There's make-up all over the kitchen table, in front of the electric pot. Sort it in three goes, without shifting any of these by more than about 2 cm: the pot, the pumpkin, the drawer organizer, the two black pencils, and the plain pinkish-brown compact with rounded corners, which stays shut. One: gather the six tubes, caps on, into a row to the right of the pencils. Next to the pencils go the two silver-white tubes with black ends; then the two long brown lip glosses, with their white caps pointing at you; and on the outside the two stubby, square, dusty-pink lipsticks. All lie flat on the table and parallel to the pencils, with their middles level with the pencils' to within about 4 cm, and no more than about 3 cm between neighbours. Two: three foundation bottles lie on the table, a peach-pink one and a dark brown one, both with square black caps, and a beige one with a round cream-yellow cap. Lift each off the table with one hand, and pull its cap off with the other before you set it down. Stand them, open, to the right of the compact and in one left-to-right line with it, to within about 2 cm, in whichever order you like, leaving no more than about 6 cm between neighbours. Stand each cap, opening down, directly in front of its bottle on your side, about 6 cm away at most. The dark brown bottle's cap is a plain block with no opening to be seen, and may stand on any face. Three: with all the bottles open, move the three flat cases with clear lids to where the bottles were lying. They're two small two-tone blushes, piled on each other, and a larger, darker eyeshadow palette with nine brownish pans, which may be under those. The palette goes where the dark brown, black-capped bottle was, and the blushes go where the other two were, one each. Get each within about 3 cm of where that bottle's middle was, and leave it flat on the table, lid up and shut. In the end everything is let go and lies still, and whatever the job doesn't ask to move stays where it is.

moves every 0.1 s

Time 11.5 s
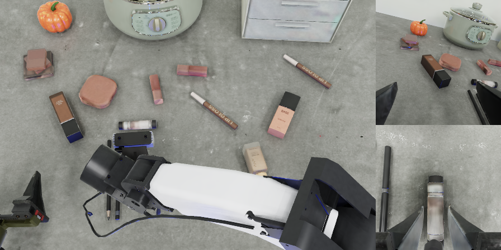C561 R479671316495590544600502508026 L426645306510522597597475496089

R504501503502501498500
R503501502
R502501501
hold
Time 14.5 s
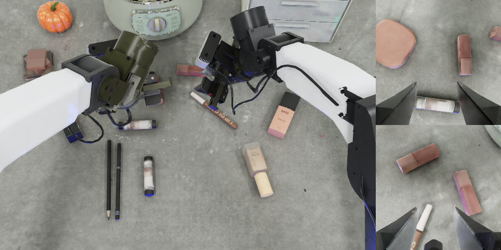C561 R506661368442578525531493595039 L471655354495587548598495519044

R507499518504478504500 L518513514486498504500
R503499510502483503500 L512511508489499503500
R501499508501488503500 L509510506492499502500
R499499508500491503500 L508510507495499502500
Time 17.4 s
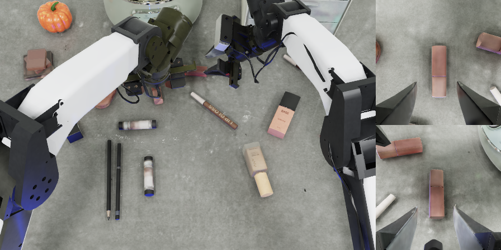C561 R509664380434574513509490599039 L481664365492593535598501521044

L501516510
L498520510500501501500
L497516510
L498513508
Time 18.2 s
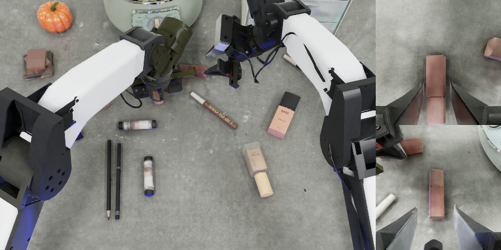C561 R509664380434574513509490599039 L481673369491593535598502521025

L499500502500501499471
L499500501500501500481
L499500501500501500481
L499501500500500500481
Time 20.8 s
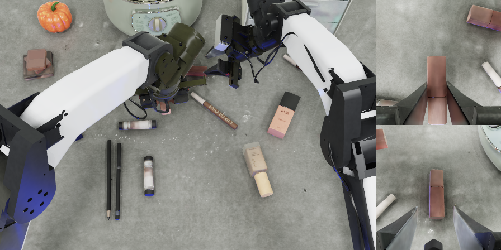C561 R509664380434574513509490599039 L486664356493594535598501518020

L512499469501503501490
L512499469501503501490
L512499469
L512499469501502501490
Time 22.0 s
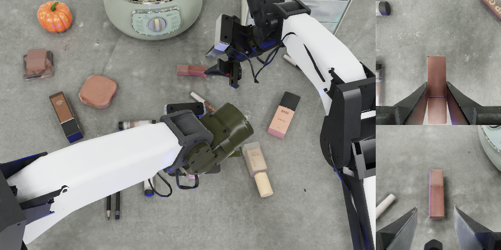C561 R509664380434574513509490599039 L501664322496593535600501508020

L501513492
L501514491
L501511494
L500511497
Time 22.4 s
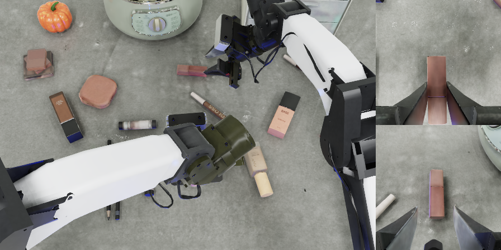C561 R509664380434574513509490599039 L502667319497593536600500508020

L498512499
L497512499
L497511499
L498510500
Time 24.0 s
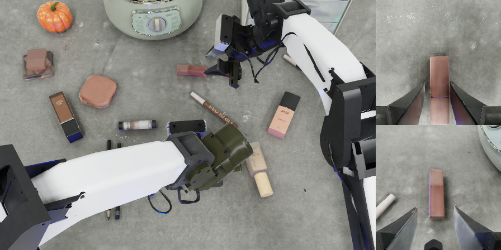C561 R509664380434574513509490599039 L501672318496593536600501508028

hold
R495504501 L500494500
R491509502500499500500 L500489500
R486515504 L498478502500498500500
R484521503 L496468505500496499500
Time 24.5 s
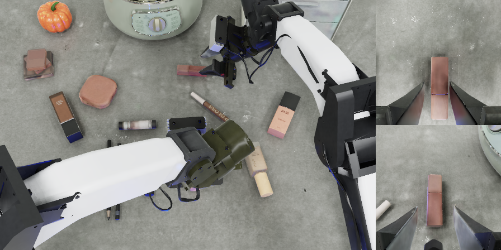C561 R506666381434574513508490599039 L501668319495593536600502508028

R487519503499499499500 L490473510499488497500
R490514503 L485482513497482496500
R494511502 L485490512495479496505
R497511502 L488493510495479495505
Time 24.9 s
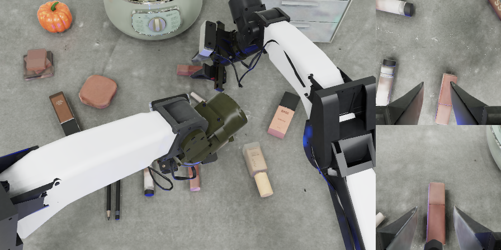C561 R502670381433574512507490599039 L496661324492594532596498529030

R499509502499501498461 L488497508495478495506
R501507501499501498461 L488497508495478495500
R501506500499500499477 L488497509495478495500
R501506499499500499481 L488497509495478495500
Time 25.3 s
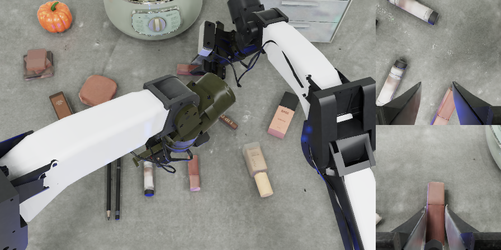C561 R501670382434574512507490599020 L492660328489596525584495553034

R501505499499500499481 L488498509495478495505
R501506499499500499481 L488498508495478495505
R501501499 L488498508494478495505
R501496499 L488498508494478495500
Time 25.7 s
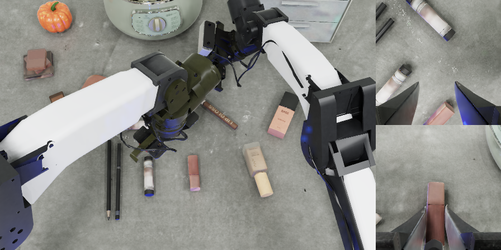C561 R501670382434574512507490599020 L488660331489598519569494572040

R501486499 L488498508495478495500
R500477500 L488498508495478495500
R500482500 L488499509495478495500
R500494499 L488499509495478495500
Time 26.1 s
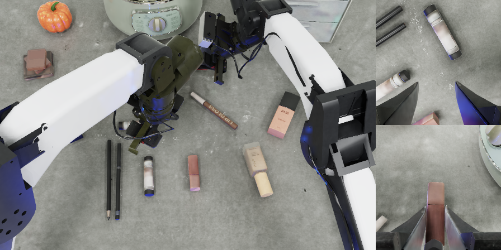C561 R502664382434575512507491599020 L483659336491599511544494590041

L488499508494478495500
L489499507494478495500
R500498501 L488500507494478495500
R500498501 L488500507495478495500
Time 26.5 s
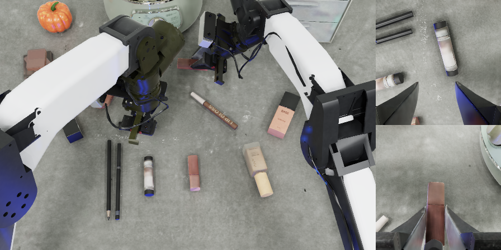C561 R502664382434575511507491599020 L480659340495600504521497598041

L488500508495482496500
L490501508496487497500
L491502505496490498500
L493501503497492498500
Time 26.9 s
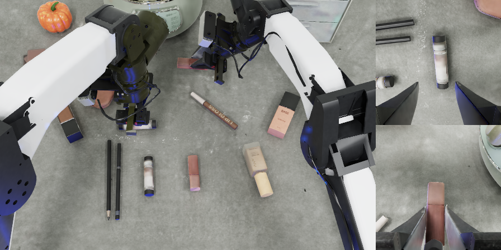C561 R502664382434575512507491599020 L475660344498600500502500600041

L494500503497493498500
L495502502498495499500
L496504501498497499500
L496506501
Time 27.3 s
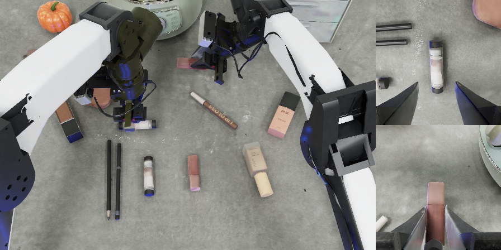C561 R502664382434575512507491599020 L474660346499600500498500600041

L496506501
L498504499
L499502498
L500501497
L500501497
L500501497
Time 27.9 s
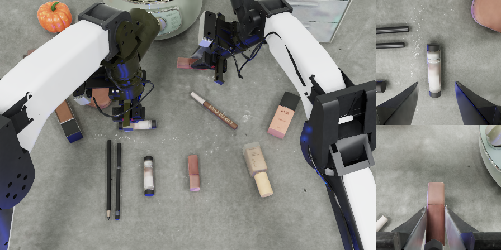C561 R502664382434575512507491599020 L473661346499600500497500600041

L500501497
L499501498
L499501498
hold
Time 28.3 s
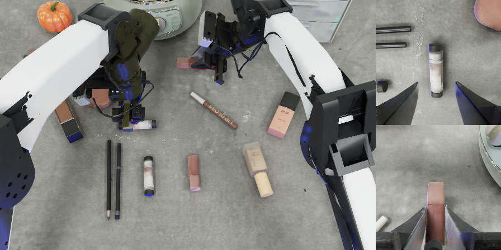C561 R502664382434575512507491599020 L473661346500600498497502600041

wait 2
R501500490500502500490
R502499480500503500490
R501492476502510501490
R500486476503516503490
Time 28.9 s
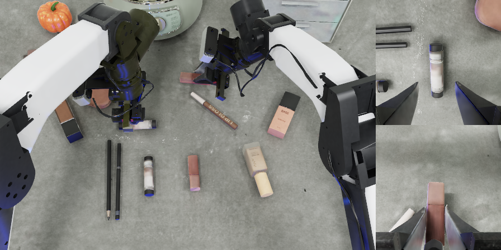C561 R503666372437576514514494599020 L473661346500600498497502600041

R501487479503520503490
R501489482502522503490
R502490482501523503490
R502490481501524503490
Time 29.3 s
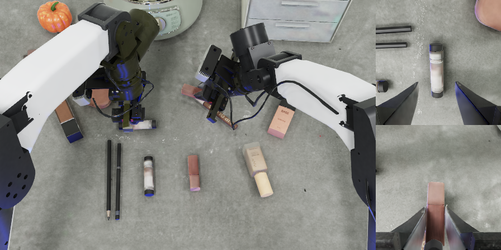C561 R504665361442576530539494592020 L473662346500600498497502600041

R503490481501524503490
R503490482501524503490
R504490482501524503490
R504490481502524503490
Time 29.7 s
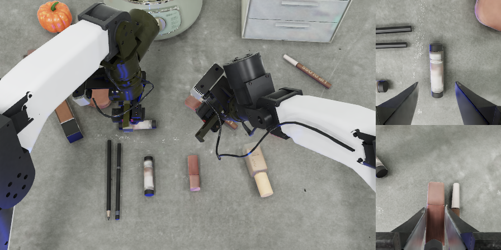C561 R506664351452576544563495578020 L473662346500600498497502600041

R504490480502524503490
R504490480501524504490
R505490480501525504490
R506491480501525504490
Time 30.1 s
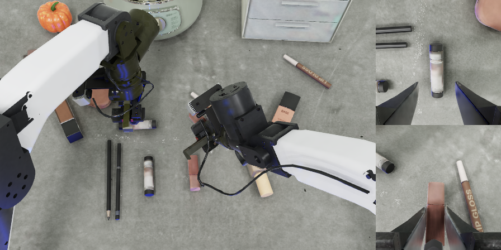C561 R507663341465576555582496558020 L473662346500600498497502600041

R506492479501525503490
R507493479501525503490
R508495477501525503490
R509497477501525503490
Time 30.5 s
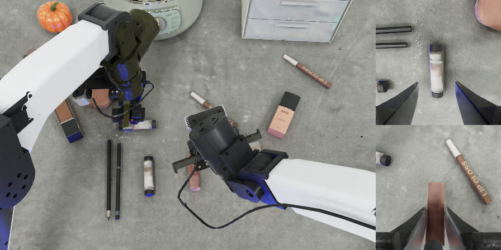C561 R508662331480576562594498533020 L473662346500600498497502600041

R509498474501524503490
R509500474501521503490
R508499483501515502490
R507502489502510501490
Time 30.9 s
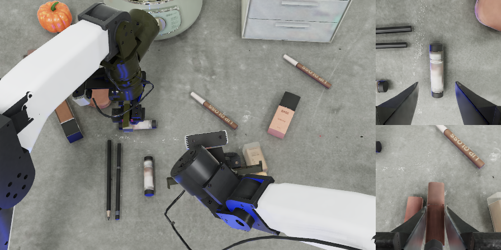C561 R509664322491577564599499515020 L473662346500600498497502600041

R506505491502507501490
R505507491502505501490
R504504495503504501490
R503503500503503501490
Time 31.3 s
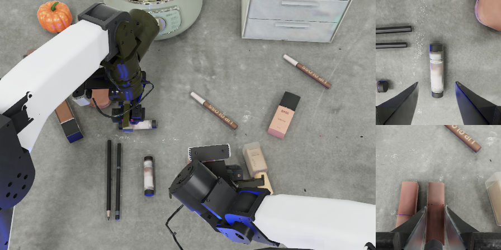C561 R510668318494577564599499510020 L473662346500600498497502600041

R502502503503503501490
R502503503503502501490
R502503503503502501490
R502503503503502501490
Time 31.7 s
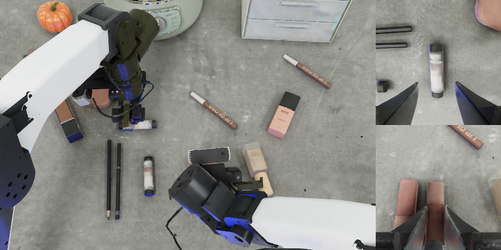C561 R510670318494576565600500509020 L473662346500600498497502600041

R502505502
R502504500501501500514
R503503498499501500508
R504503498499501500505
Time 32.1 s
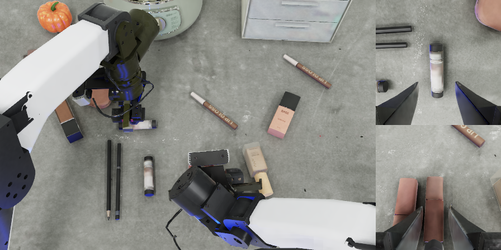C561 R510672318494576565600500509028 L473662346500600498497502600041

R502498501
R502498501
R502497501
R501497501
R501497502
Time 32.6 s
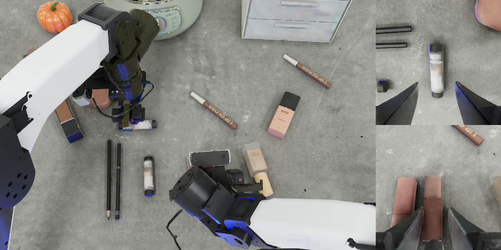C561 R511672318494576565600500508028 L473662346500600498497502600041

R501498501
hold
hold
hold
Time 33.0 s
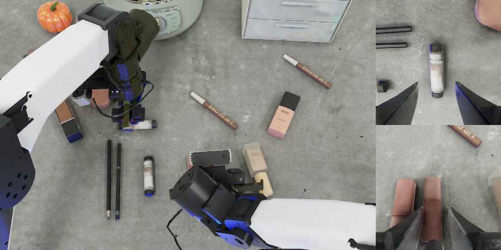C561 R511671318495575566600500508028 L473662346500600498497502600041

hold
R500493500 L500510500
R500487500 L499520500
R504479505 L500523502
R509475508499502500500 L501522504
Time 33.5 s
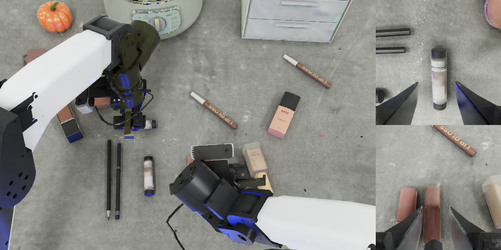C561 R512665320495574567600501506028 L473668345499600497497503600041

R517481514497507503500 L501517503
R522490518495511506500 L500513503
R522497518494515508500 L500506503501499500460
R517498516494516510500 L499503502501499500460
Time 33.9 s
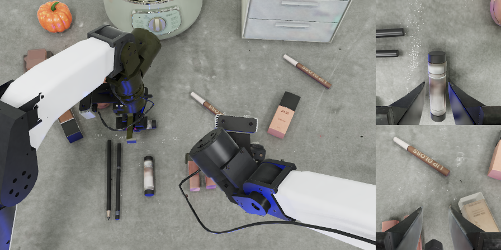C561 R519660327499576565599507492028 L473672345500600498497502600026

R514500513494517511500 L499501501500500500474
R514502511493518510500 L499501501500500500483
R514502511493518510505 L499501501500500500483
R514502511494518511505 L499501501500500500483
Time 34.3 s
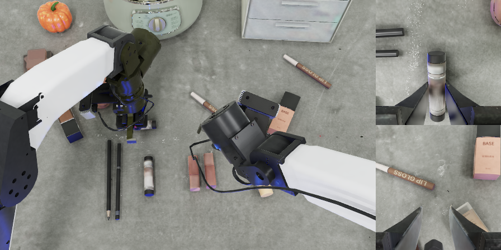C561 R526659334504580559591521465030 L473672345500600498496502600018

R514502511494517511500 L499497501
R511502510494515509500 L499493501
R508503506495511507500 L499492501
R506504503496508505500 L500490501
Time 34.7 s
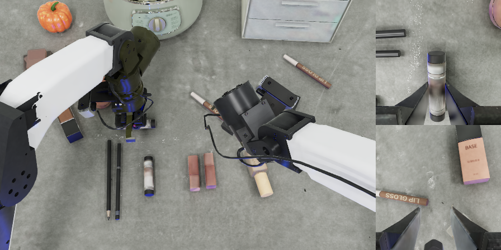C561 R530658338506584554581528448032 L472671345500600497496503600018

R504503503496507504500 L501489501
R503502503497506504500 L501488501
R503503502497505503500 L500488501
R504503502497505503500 L501488501
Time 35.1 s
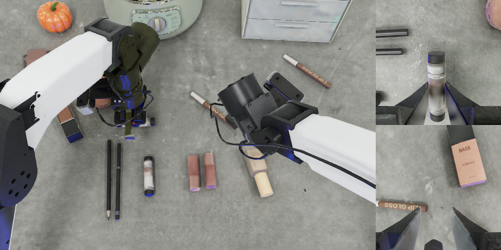C561 R532658340507585552575530441032 L472669345499600497496503600018

R504503502497505503500 L501487501
R503503501497504503500 L501488501
R501503500497502502500 L501491501
R499503499 L501493501
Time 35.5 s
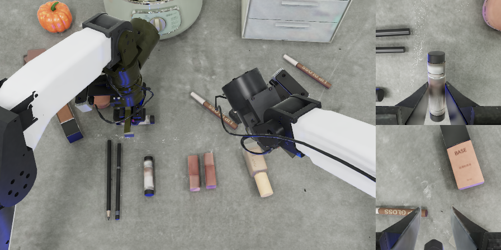C561 R533659341507586551571531437032 L472667345499600497496503600018

R499503498 L501494501
R499502498 L501495501
R499502498 L501495501
R499502499 L501495502
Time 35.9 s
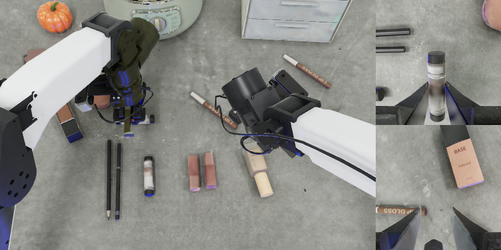C561 R533659340507587550571531436032 L472666345499600497496503600018

L501496501
L500498500
hold
hold
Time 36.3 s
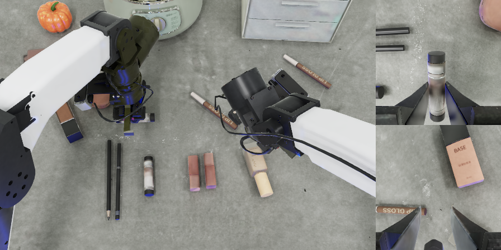C561 R533659340507587549571531436032 L473665346500600498496502600018

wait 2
R507500506500501501500 L500499493500504500490
R513499513499503502500 L499498486500509500490
R518499518498510505500 L500498485500515500490
R518500518497514507500 L501499487501519500490
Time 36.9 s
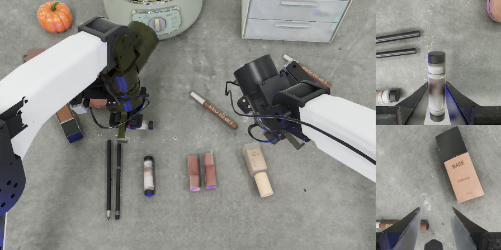C561 R538659346507588547564532430032 L472664340499600497509503600018

R516501514496517509500 L501500489501522500490
R514501512495518510500 L500499490501522500490
R513501511495518510505 L500499491501522500490
R514501511495518510505 L500500490500522500490
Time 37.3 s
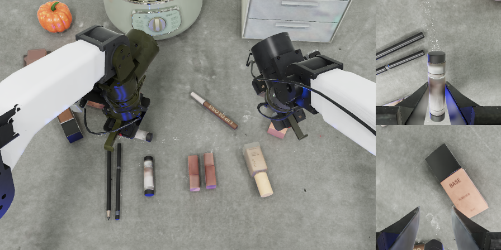C561 R543659351506591541545535418034 L472664336499600498532502595018

R514501510495519510500 L500500490500523500490
R514501510495519510500 L500500490501523500490
R513502510495519510500 L500499490501522500490
R513502510495518510500 L501499490501522500490
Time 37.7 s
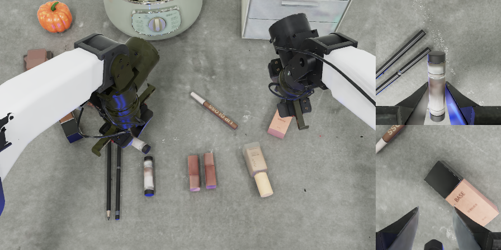C561 R548658356504594535519534408036 L471664332499600498558502582018

R513502510495518510500 L500500490501522500490
R514501511494518510500 L500500490501522500490
R513502510494519510500 L500500491501522499490
R513502509494519510500 L500500491501522499490
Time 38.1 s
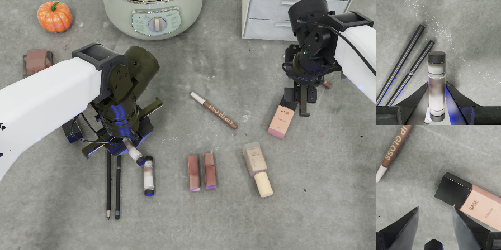C561 R553658362499596529493529405036 L471663327499600498578502563018

R513503509494519510500 L501501491501523499490
R513502510494519510500 L502501490501523499490
R513503510494518510500 L501501490501522500490
R512503509494518510500 L501501491501522500490
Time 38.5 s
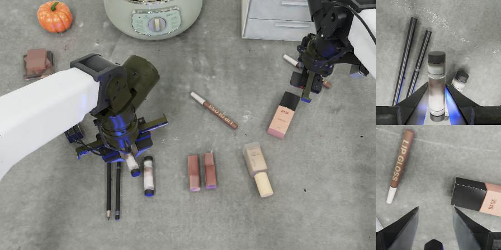C561 R559658368493597524465520409036 L470664323499600498593502536018

R512503509494519510500 L501502490501522499490
R512504509494519510500 L501503489501522499490
R513504510494519510500 L501511489501518499490
R513504510494518510500 L502517489501513499490
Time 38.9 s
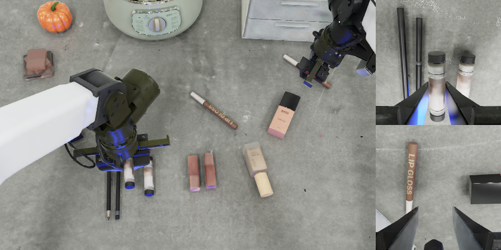C561 R564659372487597522445511417036 L470665318498600498599502514018

R508504505495512507500 L502513494501507499490
R506505504496508505500 L503507500501503499490
R507505506496507504500 L503505503
R507506506496506504500 L502506502
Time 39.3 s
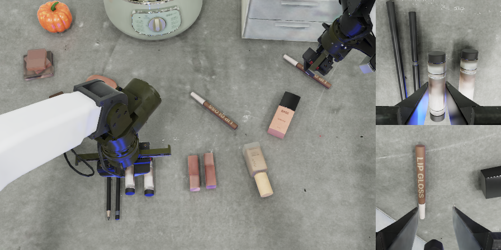C561 R567659377482596520433504426036 L470669316499600498600502508018

R508506504496505503500 L501507501
R506505502497504502500 L501507501
R503504500497503502500 L501505502
R502505501498502502500 L501505502
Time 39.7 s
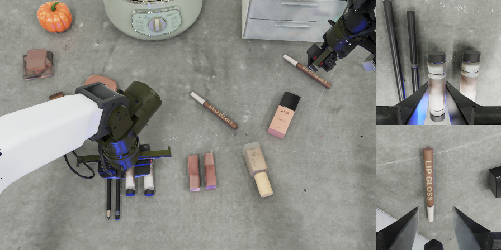C561 R570660379481596520430501428036 L470671316499600498600502508018

R503507502 L501506501
R503509502 L501506501
R502508501 L501505501
R501505499 L501503502501500499514
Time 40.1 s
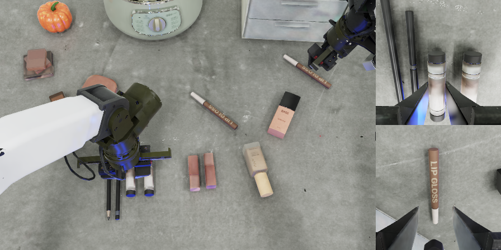C561 R571662380481596520429500429036 L470672316499600498600502508018

R500504498 L501503502501500499509
R500503498 L501502502500500499506
R500503498 L501501501
R500503497
